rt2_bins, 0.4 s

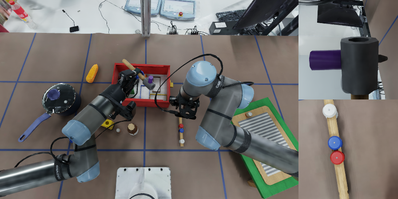R 401 -184 124, -3 -1 -100, 19 98 -1, 30. L 489 22 298, 81 -55 -21, -19 9 -98, 23. Camera 188 -20 788, 36 -1 -93, 0 -100 1

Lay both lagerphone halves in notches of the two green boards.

0 127 126 124 129 127 132 166 128 128 128 128 128 128 255
